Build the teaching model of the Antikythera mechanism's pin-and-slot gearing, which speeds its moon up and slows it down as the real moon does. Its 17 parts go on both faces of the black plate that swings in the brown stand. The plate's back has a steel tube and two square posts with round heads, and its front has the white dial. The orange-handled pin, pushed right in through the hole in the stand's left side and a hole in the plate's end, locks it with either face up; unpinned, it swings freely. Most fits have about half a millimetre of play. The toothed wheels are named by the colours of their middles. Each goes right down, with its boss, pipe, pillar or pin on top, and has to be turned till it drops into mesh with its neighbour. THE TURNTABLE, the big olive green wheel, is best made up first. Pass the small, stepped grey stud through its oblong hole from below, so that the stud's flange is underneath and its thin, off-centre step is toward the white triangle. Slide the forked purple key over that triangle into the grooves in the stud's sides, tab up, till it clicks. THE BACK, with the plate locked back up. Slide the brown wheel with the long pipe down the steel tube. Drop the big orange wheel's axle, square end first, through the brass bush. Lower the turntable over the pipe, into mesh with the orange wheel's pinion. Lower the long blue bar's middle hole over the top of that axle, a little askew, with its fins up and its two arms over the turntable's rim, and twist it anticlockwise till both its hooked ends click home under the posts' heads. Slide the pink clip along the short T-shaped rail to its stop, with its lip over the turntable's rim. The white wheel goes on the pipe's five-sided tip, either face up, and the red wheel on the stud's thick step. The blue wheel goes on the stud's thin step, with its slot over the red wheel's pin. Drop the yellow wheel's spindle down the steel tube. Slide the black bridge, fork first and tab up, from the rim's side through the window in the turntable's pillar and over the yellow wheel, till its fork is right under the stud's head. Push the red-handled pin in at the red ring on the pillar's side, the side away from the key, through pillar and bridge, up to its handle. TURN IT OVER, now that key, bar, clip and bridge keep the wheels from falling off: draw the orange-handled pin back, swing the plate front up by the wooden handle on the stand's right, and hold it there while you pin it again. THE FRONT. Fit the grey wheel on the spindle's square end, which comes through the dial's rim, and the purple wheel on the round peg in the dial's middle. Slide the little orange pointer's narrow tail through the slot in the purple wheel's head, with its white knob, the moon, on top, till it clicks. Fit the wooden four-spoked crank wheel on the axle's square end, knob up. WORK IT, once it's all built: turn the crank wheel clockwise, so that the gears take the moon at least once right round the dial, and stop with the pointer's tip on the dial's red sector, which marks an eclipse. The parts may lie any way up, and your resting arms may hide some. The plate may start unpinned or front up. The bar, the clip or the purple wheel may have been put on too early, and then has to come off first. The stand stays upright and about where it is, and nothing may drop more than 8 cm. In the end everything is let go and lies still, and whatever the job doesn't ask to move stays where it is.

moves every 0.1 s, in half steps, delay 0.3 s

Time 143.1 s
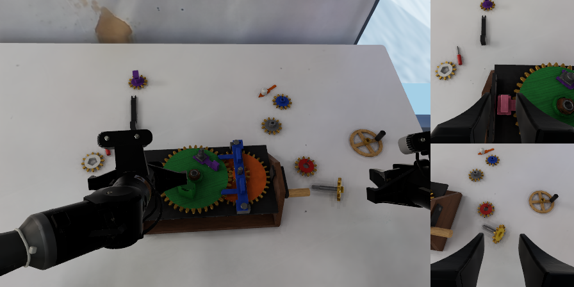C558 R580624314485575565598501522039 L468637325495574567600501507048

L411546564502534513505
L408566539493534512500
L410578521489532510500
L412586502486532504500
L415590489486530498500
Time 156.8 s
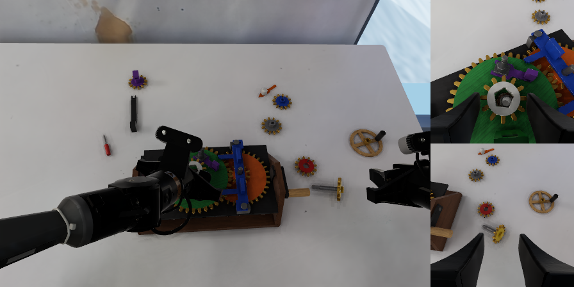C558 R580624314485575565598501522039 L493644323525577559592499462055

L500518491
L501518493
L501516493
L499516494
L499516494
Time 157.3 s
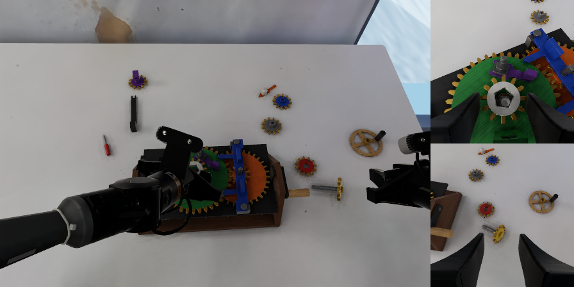C558 R580624314485575565598501522039 L493644323526577559592499461055

L499514494
L499514494
L499514494
L499514494
L499514494
L499514494
L499514494
L499506494
L499498494499500503490
L499492494
L500484496503498501490
L498484496
L497486499
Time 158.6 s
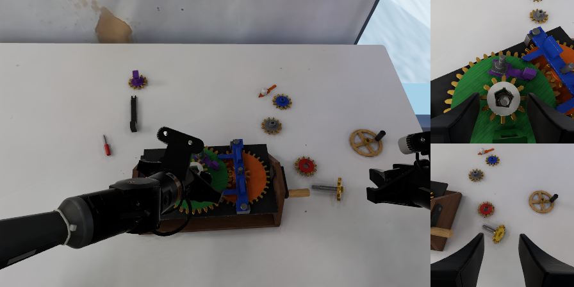C558 R580624314485575565598501522039 L494645322526577559592500460055

L496486502
L497484504
L495484504
L497484504
L497486504
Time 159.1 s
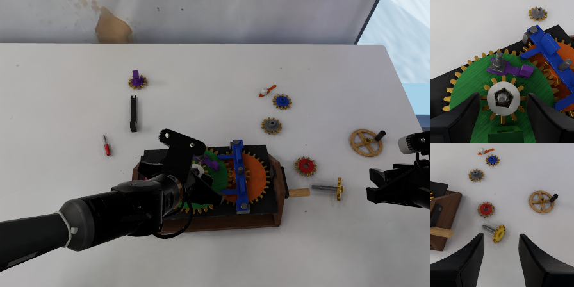C558 R580624314485575565598501522039 L494645321525577558592500460055

L499490503
L501492502
L501494502
L501496502
L503498501
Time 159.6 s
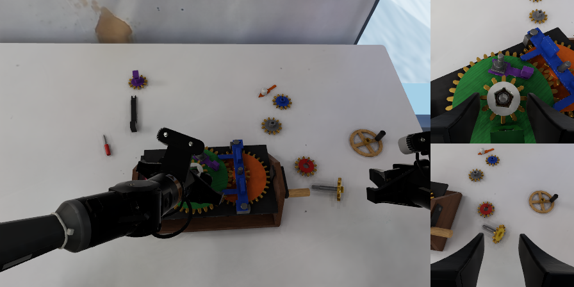C558 R580624314485575565598501522039 L493643321525577559592500461055

L501498502
hold
L501506502498502501490
L499512503496500502490
L499512503
L499516503
L499520503
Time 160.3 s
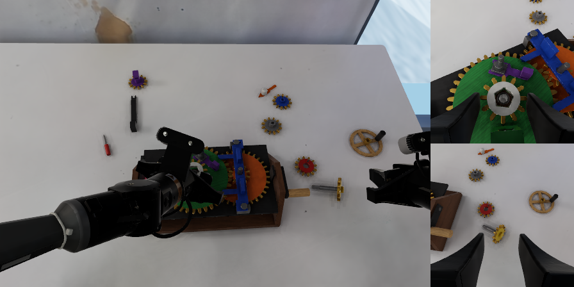C558 R580624314485575565598501522039 L494643321525577559592500460055

L499522503
L500524504
L499520503
L498518501
L497518499
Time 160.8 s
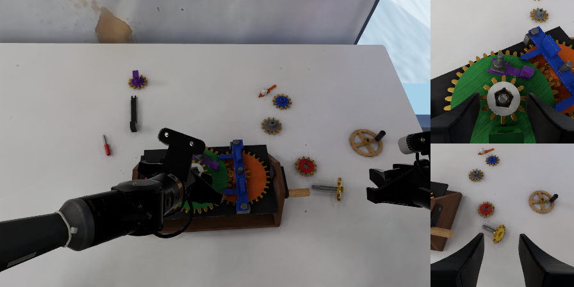C558 R580624314485575565598501522039 L494645322525577559592500461055

L497518499
L497518499
L497518499
L497518499
L497518499
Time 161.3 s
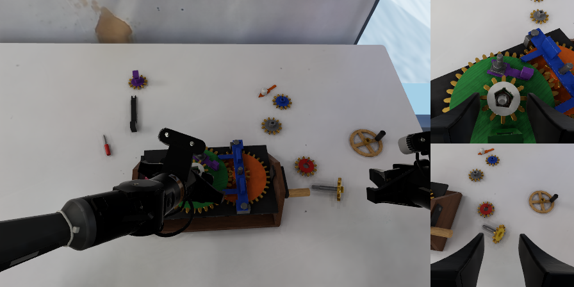C558 R580624314485575565598501522039 L494645322525577559592500462055

L497518499
L497518499
L497516499
L497516499
L497516499
L497508499
L496502497496502502490
L495494498
L496486500495500498490
L496486500
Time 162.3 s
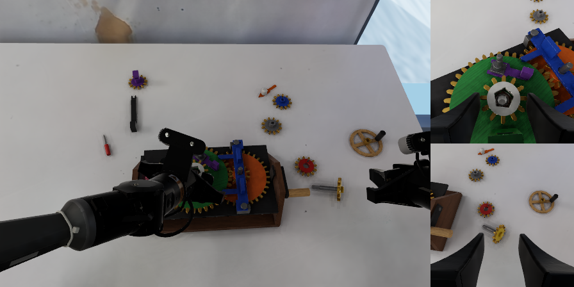C558 R580624314485575565598501522039 L494645322525577559592501460055

L496488502
L496492502
L497494504
L499494503
L499494503
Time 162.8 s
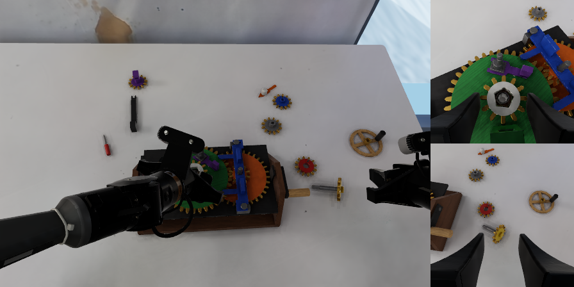C558 R580624314485575565598501522039 L494644321526578557592499460055

L498494501
hold
hold
hold
hold
L500506500
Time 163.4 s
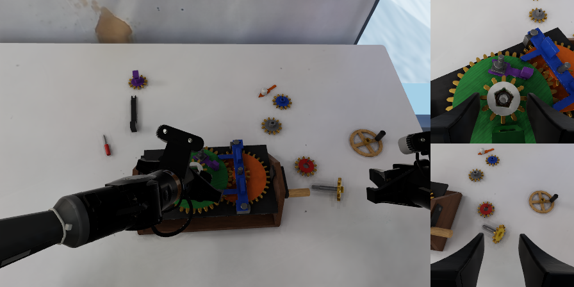C558 R580624314485575565598501522039 L493643322526578557592499460055

L501512497501500502490
L501516497
L501520497
L501526497
L504530494
L506526493
L506520493
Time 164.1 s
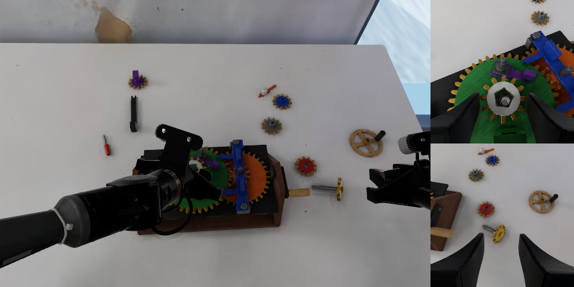C558 R580624314485575565598501522039 L493644323525577558593499462055

L505518491
L503518492
L503518492
L505518491
L503518492
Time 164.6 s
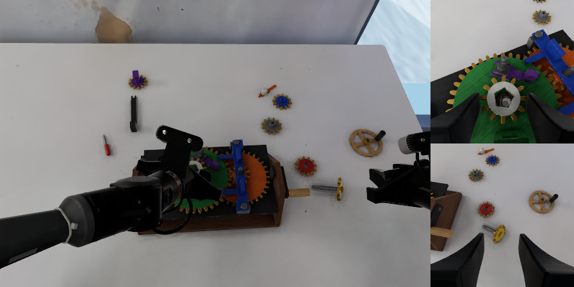C558 R580624314485575565598501522039 L493644323525577559593499462055

L503516492
L503516492
L503516492
L503516492
L503516492
L503516492
L503516492
L503516492
L503516492
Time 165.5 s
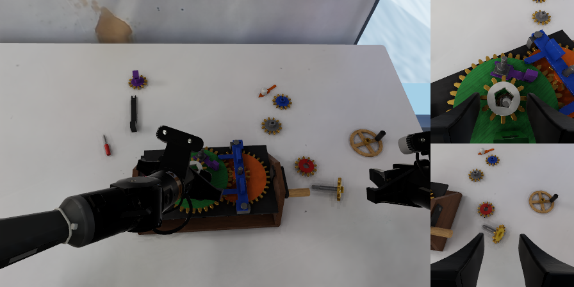C558 R580624314485575565598501522039 L493644323525577559592500462055

L503516492
L503508492
L500500491
L500494491
L499486494
L498486496
L497486499
L496484502
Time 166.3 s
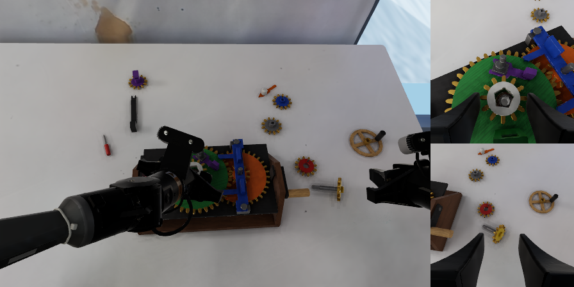C558 R580624314485575565598501522039 L493645322525578557592500460055

L497484504
L497484504
L497484504
L499486503
L501490502
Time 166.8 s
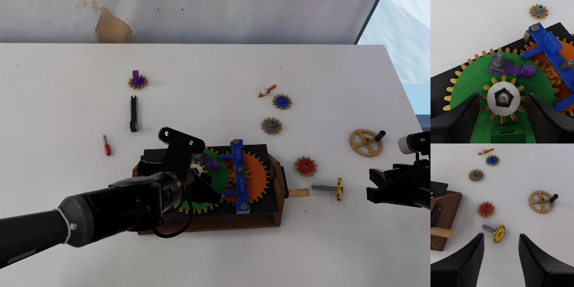C558 R580624314485575565598501522039 L493645321525579557592500460055

L501494502
hold
hold
hold
hold
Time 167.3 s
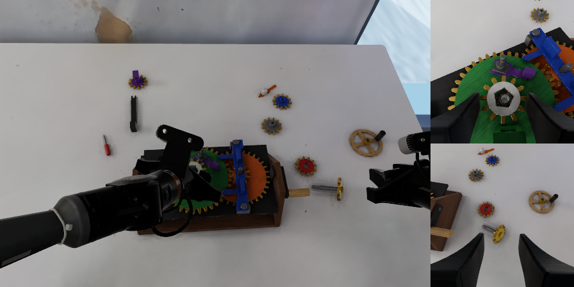C558 R580624314485575565598501522039 L493643322525578557592500461055

L500506500
L501512502
L500516500
L500522500
L502526499
L502530499
L501524497
L501520497
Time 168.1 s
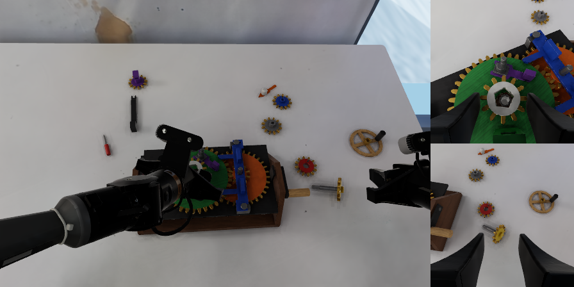C558 R580624314485575565598501522039 L493644322525577558592499462055

L500518496
L500518496
L500518496
L500518496
L500516496
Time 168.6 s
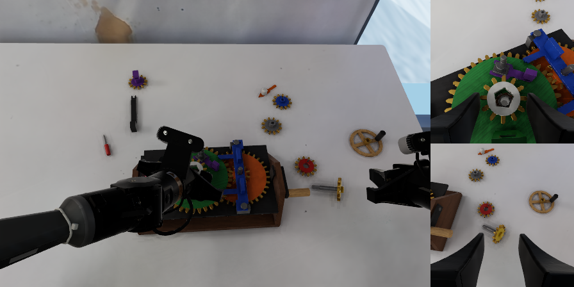C558 R580624314485575565598501522039 L493645323525577559592499462055

L500516496
L500516496
L500516496
L500516496
L500516496
L500516496
L500516496
L500508496
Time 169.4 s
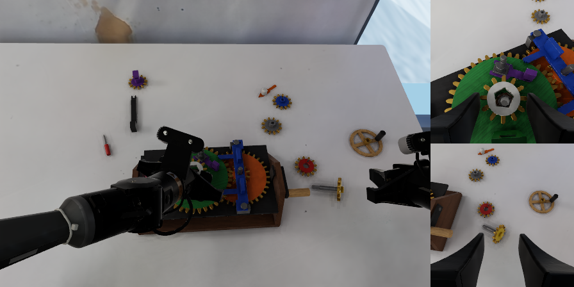C558 R580624314485575565598501522039 L493645323525577559592499462055

L499500494
L499492494
L499486494
L498486496
L497486499
L498486501
L501488502
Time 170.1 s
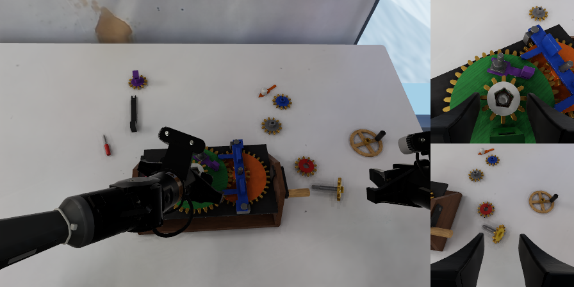C558 R580624314485575565598501522039 L494645321525578557592499460055

L501488502
L501488502
L498490501
L500494500
hold
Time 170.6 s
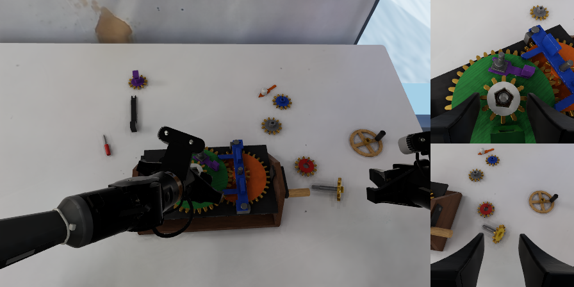C558 R580624314485575565598501522039 L493644322525578557592500460055

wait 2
L500506500
L502512499
L501512497
L501516497
L499522498
